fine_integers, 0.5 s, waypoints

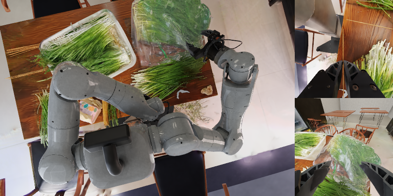R 358 -403 268, 75 31 -58, 39 -92 1, 79. L 99 -133 74, 0 0 -100, 98 18 0, 1. Camera 131 -125 1019, 2 -1 -100, -23 -97 0
35818,-40272,26817,-25918,-5259,-13428,7880,9894,-13306,7412,-20040,-24140,11,109

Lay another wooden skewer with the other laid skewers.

35818,-40272,26817,-25918,-5259,-13428,7880,16635,-8225,16630,-15293,-27395,-2,0
